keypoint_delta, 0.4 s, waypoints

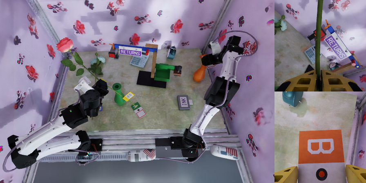R 439 732 663, -17 80 58, 96 -1 29, 57. L -193 619 429, 7 18 98, 65 -75 9, 4. Camera 942, -2 86 51, 100 2 0

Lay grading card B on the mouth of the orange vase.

R500503500509499503486500497 L500500500497503500503497500
